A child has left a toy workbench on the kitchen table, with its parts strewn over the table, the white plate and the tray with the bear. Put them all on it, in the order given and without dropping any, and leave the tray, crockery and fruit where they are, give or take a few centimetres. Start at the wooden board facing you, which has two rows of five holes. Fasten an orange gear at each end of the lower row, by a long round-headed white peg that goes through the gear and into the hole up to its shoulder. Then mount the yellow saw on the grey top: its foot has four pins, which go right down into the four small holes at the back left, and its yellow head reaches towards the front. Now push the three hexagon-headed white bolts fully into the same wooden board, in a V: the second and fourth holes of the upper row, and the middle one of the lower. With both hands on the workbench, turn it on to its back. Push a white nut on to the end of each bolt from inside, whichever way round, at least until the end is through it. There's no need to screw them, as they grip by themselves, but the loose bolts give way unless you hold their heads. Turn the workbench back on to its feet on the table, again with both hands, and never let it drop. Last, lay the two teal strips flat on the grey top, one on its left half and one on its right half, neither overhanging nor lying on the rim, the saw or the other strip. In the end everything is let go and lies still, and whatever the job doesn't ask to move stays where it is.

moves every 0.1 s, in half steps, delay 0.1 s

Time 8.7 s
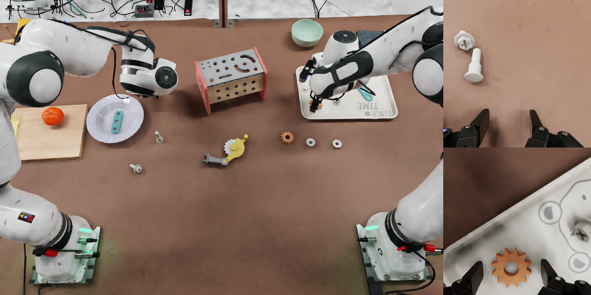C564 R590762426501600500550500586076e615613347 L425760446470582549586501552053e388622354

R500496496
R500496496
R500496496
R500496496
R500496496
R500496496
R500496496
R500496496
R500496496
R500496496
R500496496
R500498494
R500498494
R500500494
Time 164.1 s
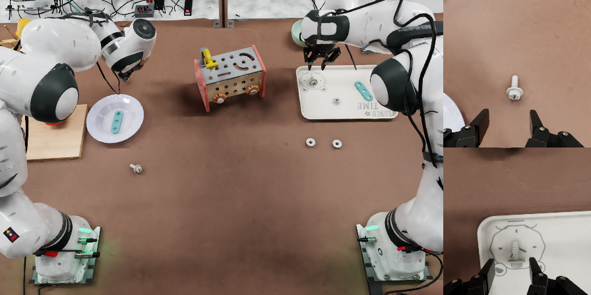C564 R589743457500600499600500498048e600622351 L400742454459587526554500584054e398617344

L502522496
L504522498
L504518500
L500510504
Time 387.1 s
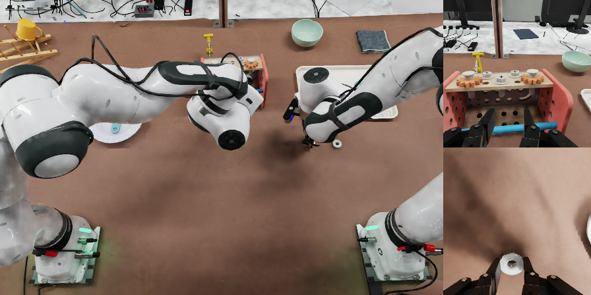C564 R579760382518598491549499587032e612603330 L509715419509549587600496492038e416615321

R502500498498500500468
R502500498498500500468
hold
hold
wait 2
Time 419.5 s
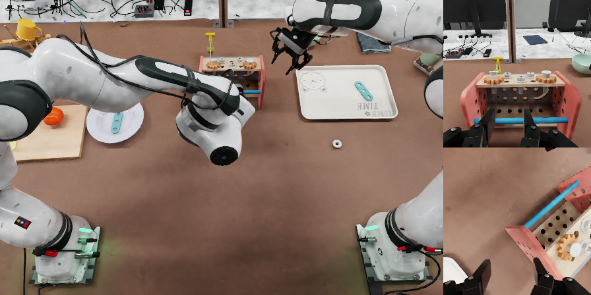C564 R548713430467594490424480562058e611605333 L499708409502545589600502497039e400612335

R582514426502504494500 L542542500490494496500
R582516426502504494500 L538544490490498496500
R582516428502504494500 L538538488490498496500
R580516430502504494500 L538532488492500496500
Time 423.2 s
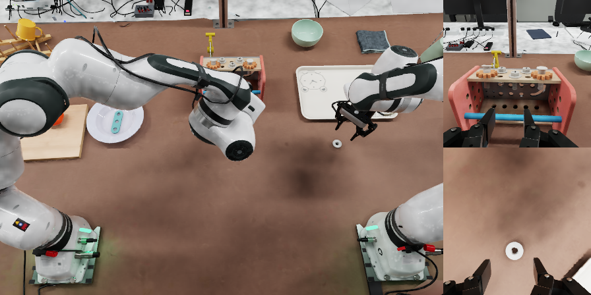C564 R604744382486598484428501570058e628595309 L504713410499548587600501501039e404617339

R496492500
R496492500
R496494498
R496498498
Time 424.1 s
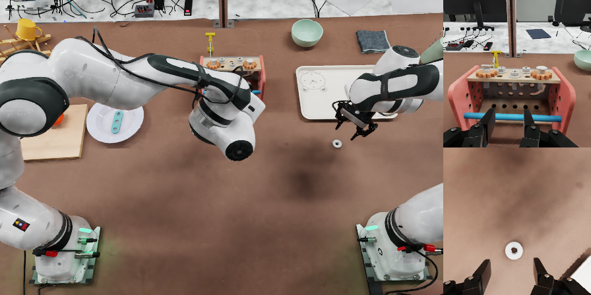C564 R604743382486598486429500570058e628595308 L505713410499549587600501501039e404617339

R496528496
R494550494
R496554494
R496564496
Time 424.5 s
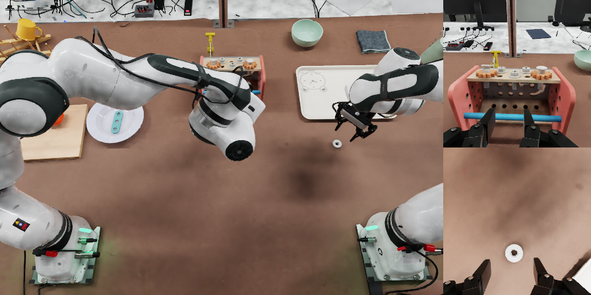C564 R604744381484598486429499571058e628595308 L505713410499549587600501501039e404617339

R494564500
R492558502
R492554502
R492548504
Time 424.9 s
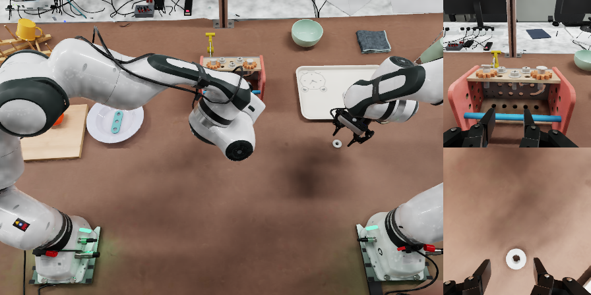C564 R604751379484598485429499571058e625596314 L505713410499549587600501501039e404617339

R492542504
R492532506
R492530508
R492530508
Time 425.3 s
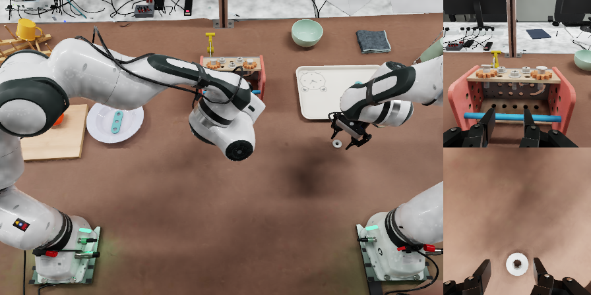C564 R603755378484598485429499571058e623597318 L505713410499549587600501501039e404617339

R492532508
R492534508
R492530508
R494526508
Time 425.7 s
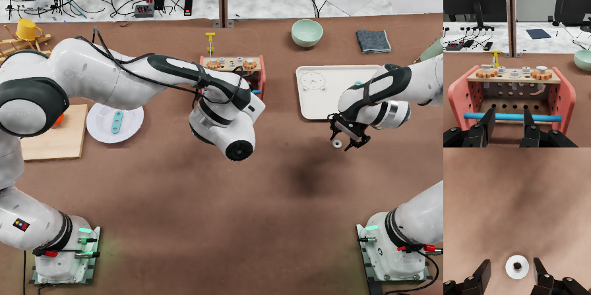C564 R603758378484598485429499571058e622598320 L505713410499549587600501501039e404617339

R494520510
R492516512
R492514512
R492514512
R494514510
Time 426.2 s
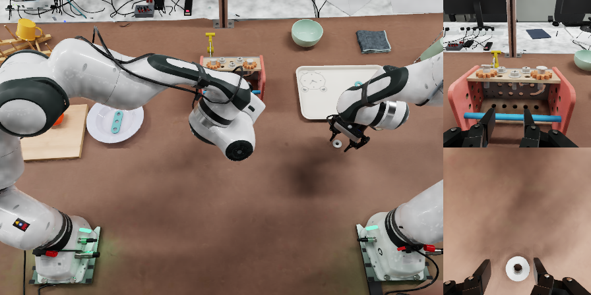C564 R603759378484598485429499570058e621598322 L505713410499549587600501501039e404617339

R496512508
R498508506
R500504504
hold
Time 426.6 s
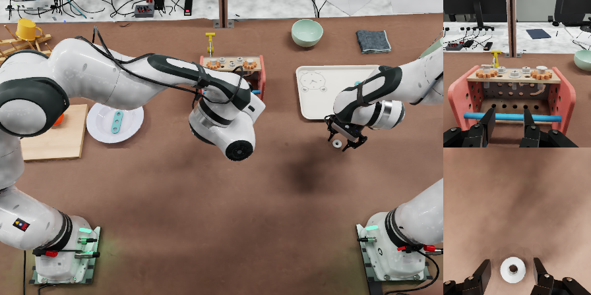C564 R602761379486598485428500570058e620599324 L505713410499549587600501501039e404617339

hold
R500496498
R500496498
R500496498
R500496498
R500496498
R500496498
R500496498
R500496498
R500496498
R500496498
R500496498
R502496496
R502496496
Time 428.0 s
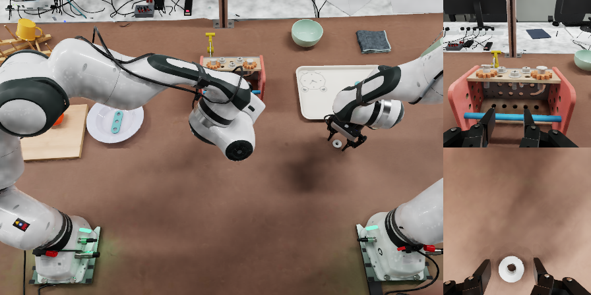C564 R602761380486598485429500570058e619600325 L505713410499549587600501501039e404617339

R502498494
R502500494
R502500496
hold
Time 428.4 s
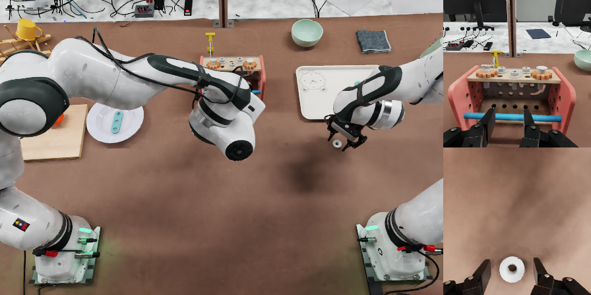C564 R602760379485598485429500570058e620599324 L505713410499549587600501501039e404617339

hold
hold
hold
R500500502500500500460
R500500502500500500460
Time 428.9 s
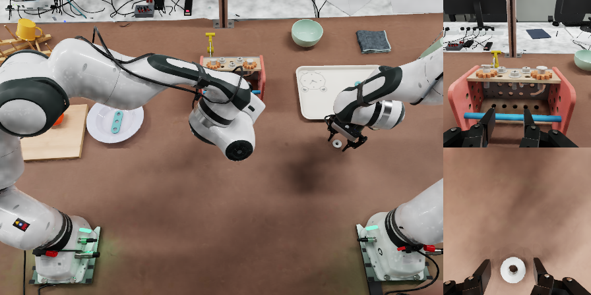C564 R602760379485598485429500570058e620599324 L505713410499549587600501501039e404617339

R500500502500500500460
R500500502500500500460
R500500502500500498468
R500500502500500498468
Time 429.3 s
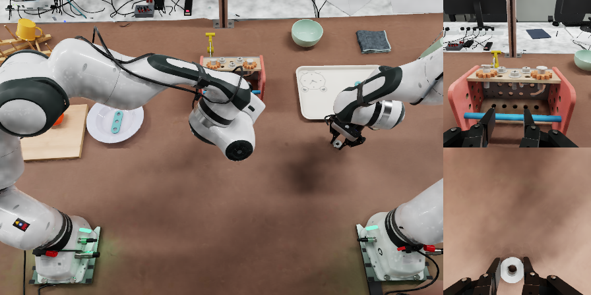C564 R602760379485598485429500570032e620599324 L505713410499549587600501501039e404617339

R500500502500500498468
hold
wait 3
R500470502498502500490 L510490490494494492517
R498440502 L518480478488488484517
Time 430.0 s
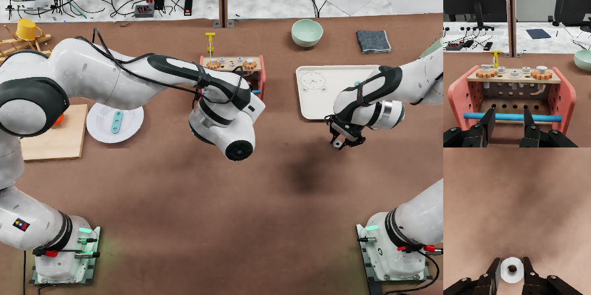C564 R602760379486598485429500570032e620599324 L505713410499549587600501501039e404617339

R496420502 L524472470484482480517
R488414506490514508490 L530464460478476474505
R480422508482524514490 L532458454474472470500
R476436514474532518490 L532456454472468466500
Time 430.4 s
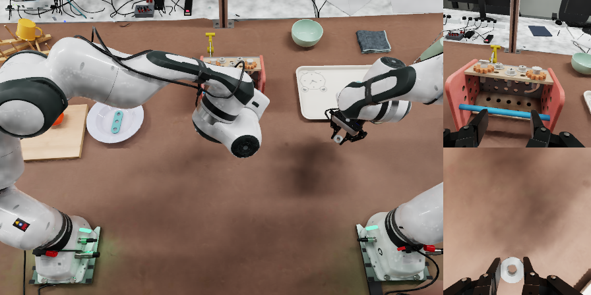C564 R600751380485598484431501572032e624597316 L509709407499554584599490508056e405617339

R470450524470536520490 L532456456470466466500
R462458530468540522490 L530460460470466466500
R456464534466542522490 L530462462470466466500
R454468536466542522490 L530468466468466466500
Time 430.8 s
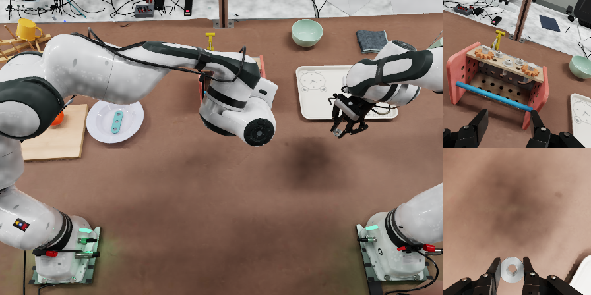C564 R596741382473593476444505583032e626596313 L515703401499564577594474523056e405616338

R454474538464542522490 L532472468468466464500
R454476538464542522490 L534476474466466464500
R454476540464542522490 L536480478464468464500
R454474542464542522490 L540486482462468464500
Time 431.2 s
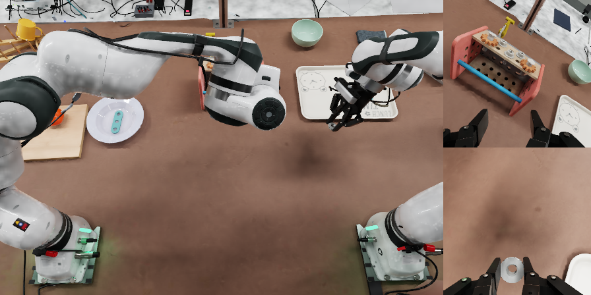C564 R591736385461587470459513590032e626597316 L519697398500571571584462538056e405616337

R452472542466542524490 L544490486462468462500
R452470544466542524490 L546492490462468462500
R452470544466542524490 L548494490462470462500
R454470544466542524490 L548494494462470462500e506522522
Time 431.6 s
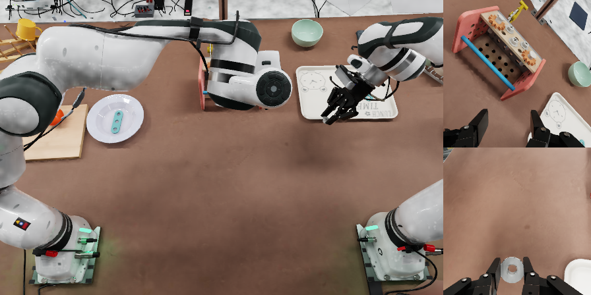C564 R584729389445576467479526594032e625598322 L526693398505580560567453557056e405618339

R454470544466542524490 L548494496460470460500e506520522
R454470546468542524490 L546492502462470462500
R454468546468542524490 L546492508464470462500
R454466548468542526490 L546496512464470462500
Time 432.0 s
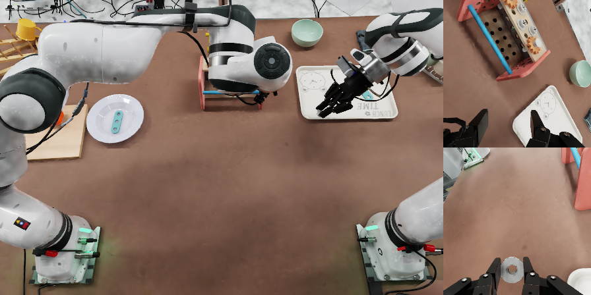C564 R578724393431565469495539592032e625599325 L532691399514586550549450572056e406620342

R454466548468542526490 L548498516464470462500
R456466548468542526490 L548502520462470460500
R458466548468542524490 L550502524462472460500e510528522
R458466548468542524490 L550502528462472460500e512528520
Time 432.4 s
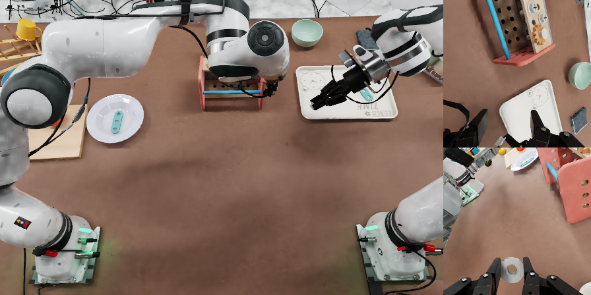C564 R571718397419553475509553585032e625599326 L538690402524588541528453584056e406623345

R458466548468544524490 L548502534464472462500
R458466546468544524490 L550500536466470462500
R458468542468544524490 L554502536466470462500
R458466538470544526490 L544502524474478472500
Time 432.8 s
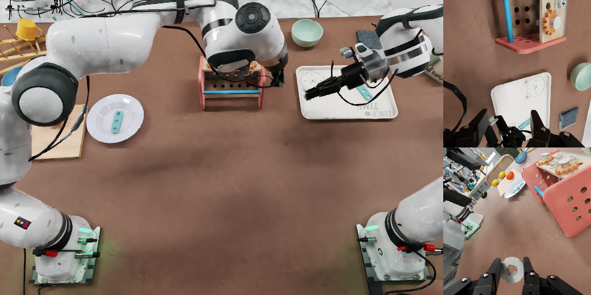C564 R565712403411542485520566572032e625600326 L543690409536588532507463593056e407626347

R458464536470544524490 L530500510484486484500
R458462534470544524490 L522496494488492492500e522500480
R460458534470544522490 L516494488490496494500e520494476
R462460532472542520490 L510492492492498496500
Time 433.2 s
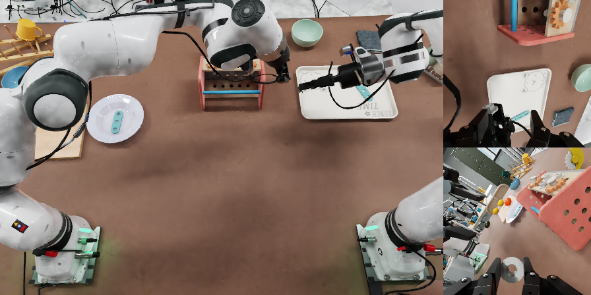C564 R559707408405531498524579556032e625599325 L547692412541586529498469595056e410627346

R468464528476538516490 L504488492
R472472524480534514490 L500486494
R482482518486524510490 L496492498e508486478
R486486518490522508490 L494500500e510488476
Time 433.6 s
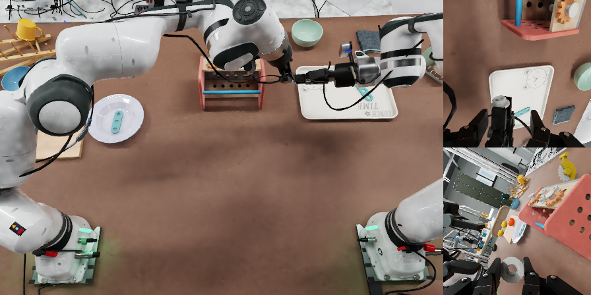C564 R554701411403523510525587542032e625598322 L549690411543586528496471596056e412627344

R488488520490520506490 L496502500
R488488520490522506490 L502502496
R486488518490522506490 L502502494
R486488518490522506490 L500506498
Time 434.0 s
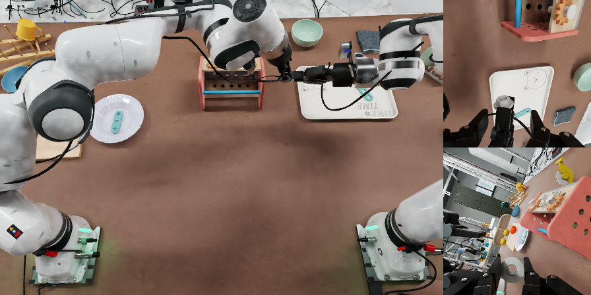C564 R553700412403521515525590536032e625598320 L548690411542587528497471596056e413625341

R486488516490520506490 L498506502e508492482
R492492514494516506490 L498506502e508492482
R496494512496512504490 L498504498
R498498512498510502490 L498498494
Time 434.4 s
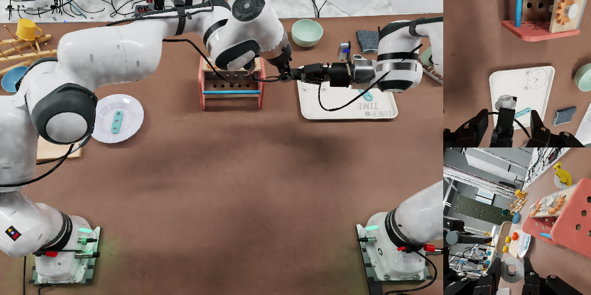C564 R550698413404520520525592530032e625597318 L548691412542586527497472596056e414625340

R500500512498510502490 L496496492
R500500512500510502490 L494498498
R500500512500508502490 L494502500
R498502508 L496502500
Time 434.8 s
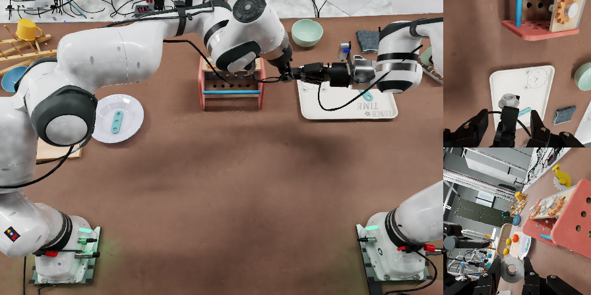C564 R551698414404519521525592529032e625597318 L549690411542586527497471596056e414625339

R500500504
hold
hold
hold
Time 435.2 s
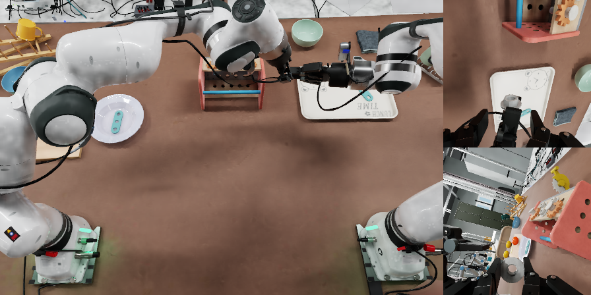C564 R550698414405519524525593528032e625597318 L548690411542587527497472596056e414624339

hold
L508508502
L514514504
L516522506
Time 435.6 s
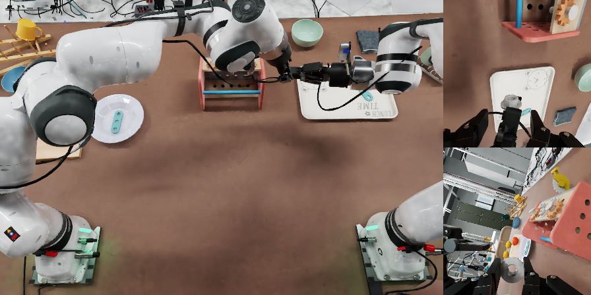C564 R550698414405519524525593528032e625597318 L548690411542587527497471596056e414624339

L522530510
L524534512e532530498
L526532514e534532496
L528528514
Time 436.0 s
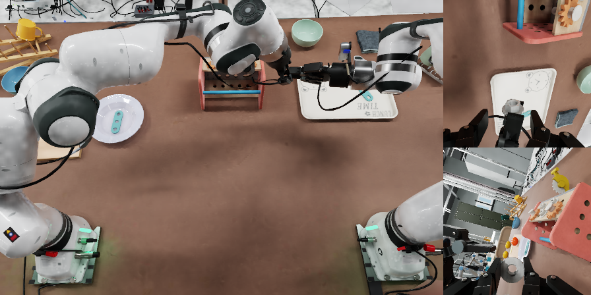C564 R551698415405519524525592529032e625597318 L548693411542587527497472596056e415625339

L530522512
L532520512
L532520514
L530516514
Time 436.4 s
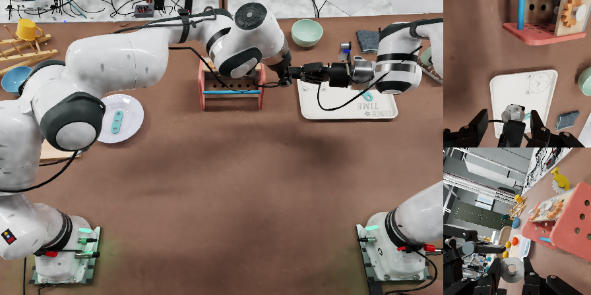C564 R550698414405519524525592529032e625597318 L549696412541587527497472596056e417626338

L528512514e530532498
L528508512e528530496
L526506510
L526504504
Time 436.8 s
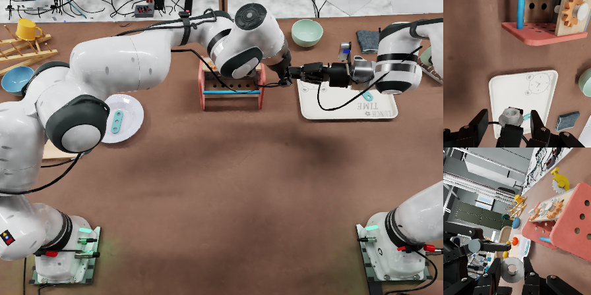C564 R551698414405519524525592529032e625597318 L549698413541587527497472596056e419628337

L526504504
L522502508
L516498510
L510492510
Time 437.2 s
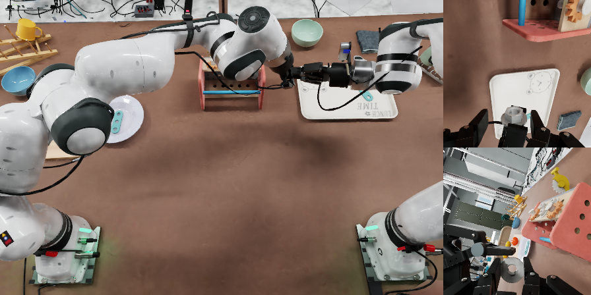C564 R551698414405519524525592529032e625597318 L552699412542587527497472596056e420629337

L504490506
L500490502
L496494498
L496498496
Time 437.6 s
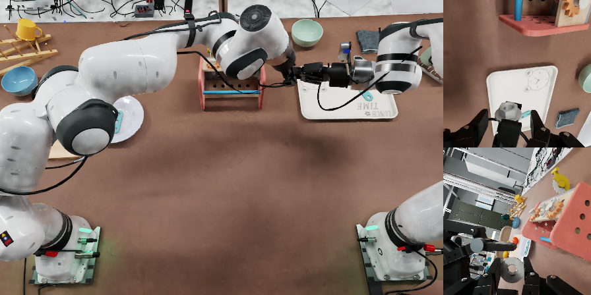C564 R550698414405519524525592529032e625597318 L553698414543586527497471596056e421631338

L494500496
L494500498
L494500498
L496500498
L496500498
L496500498
L496500498
L496500498
L496500498
L496500498
L496500498
L496500498
L496500498
L496500498498500502460
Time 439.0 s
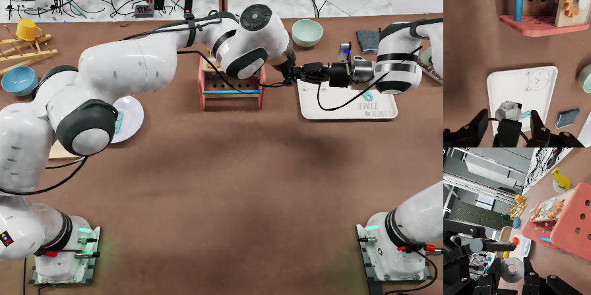C564 R550697414405518524525592529032e625597318 L553698414542586527497471596056e421631338

L496500498500500500460
L498498498500500500460
L500500500500500500460
L500500500500500500468
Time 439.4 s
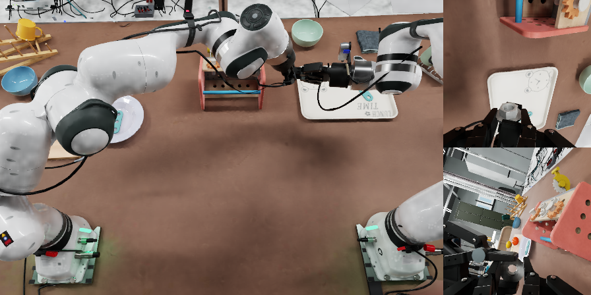C564 R550697414405518524525593529032e625597318 L552698413542587527497472596032e421631338

L500500500500500500468
L500500500500500500468
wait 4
R500502502500500498524
R500502502500500498524
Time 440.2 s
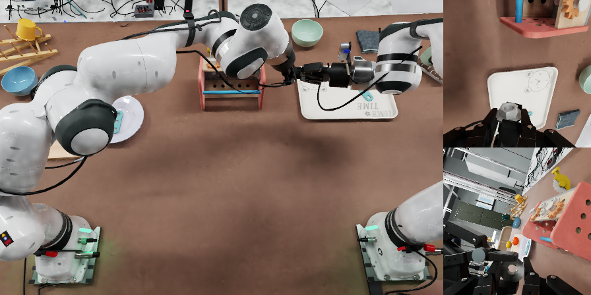C564 R550697414405518524525593529032e625597318 L552698413542587527497472596032e421631338

R500502502500500498524
R500502502500500498517
R500502502500500498505
hold
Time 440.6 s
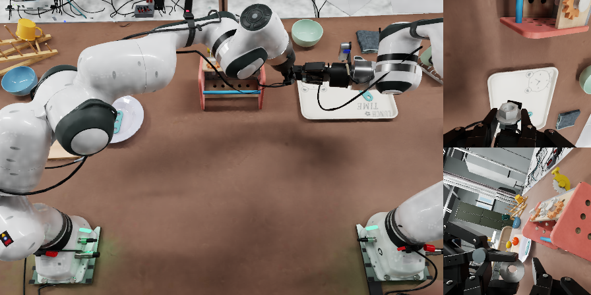C564 R550697414405518524525593529056e625597318 L552698413542587527497472596032e421631338

hold
hold
hold
hold
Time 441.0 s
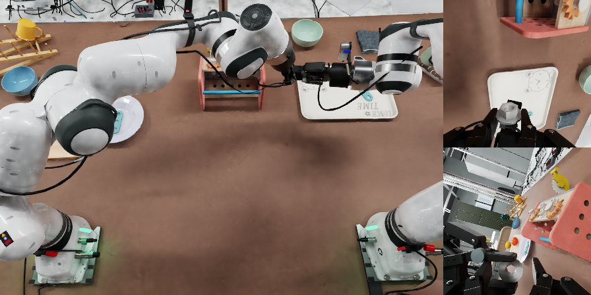C564 R551698415405519524525592529056e625597318 L552698413542587527497472596032e421630337

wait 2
R526494492
R554488484
R556486484
R558480484504496500460 L488510486508508510490
R548474482510488500460 L474518474514518522490
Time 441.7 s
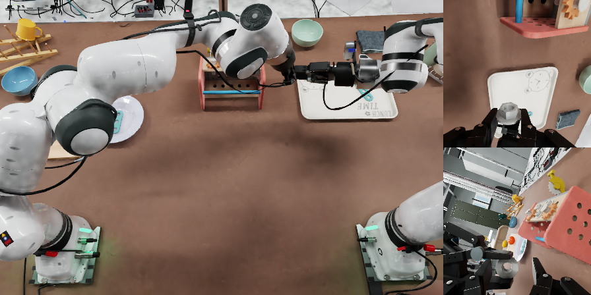C564 R556698415405521524528591530055e626597317 L552698413542587527498472596032e421630337

R518476490520476496460 L460526464522524532490
R492478504528470494461 L452526462528528536490e500464452
R470482518534464492476 L448524464530528538490e500462448
R458492526536460490485 L444524470532528540490
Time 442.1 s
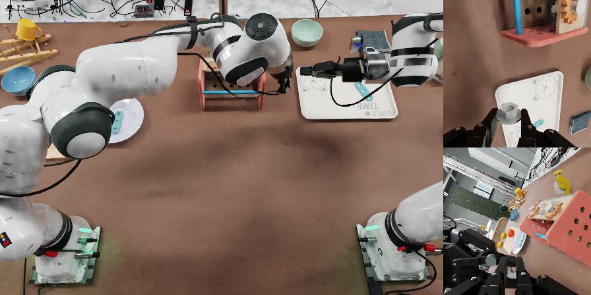C564 R559695414404523518528588539015e628596316 L549702409535589528510466594032e421628335

R450504532536458488495 L442522474532528540490
R446514534534458486500 L444522480532530538490
R444518534534458486500 L444524486532530538490
R446518534534458486500 L446524490530532538490
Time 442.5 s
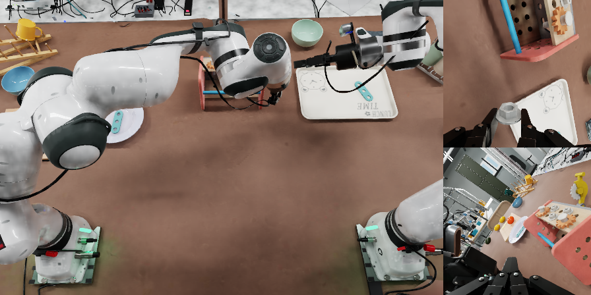C564 R553692418404529504525574563000e625598321 L541707403521590537533457584032e421623328

R448518534536458488500 L448524492530532540490
R450518534536456488500 L450522496530532538490
R450520532534456488500 L452520500532532538490
R450522532534456488500 L452518502532532538490
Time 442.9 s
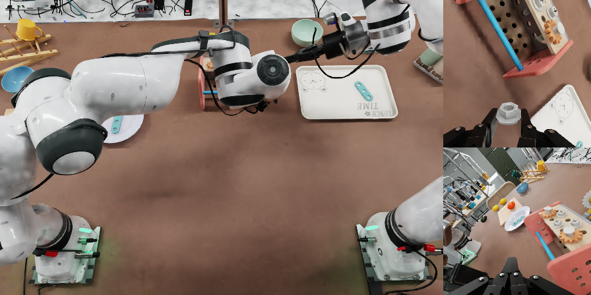C564 R545692423408537492517558580000e621601329 L533712402511588546554456572032e421621325

R450524532534456486500 L452518506532532538490
R450526532534456486500 L454516510532532538490
R450528534534458486500 L456516516532532538490
R452530534534458486500 L456516518532532538490
